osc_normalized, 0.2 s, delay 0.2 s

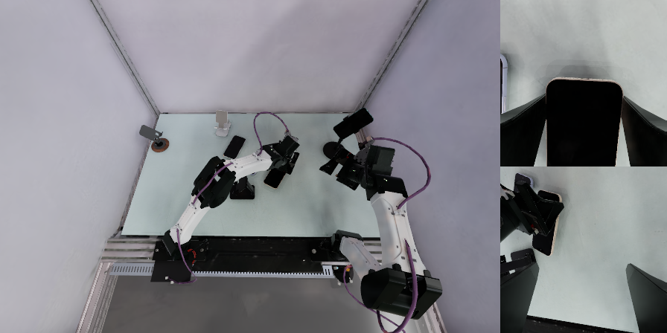R 255 -281 185, 70 22 -68, -24 -82 -51, 86. L 379 -120 35, 53 -31 -79, -47 -88 2, 72. Camera -116 13 856, 51 2 -86, 1 -100 -2

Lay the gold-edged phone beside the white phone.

[0.000, 0.000, 0.000, 0.000, 0.000, 0.000, -1.00, -0.001, -0.001, 0.004, -0.003, -0.005, -0.002, -0.18]
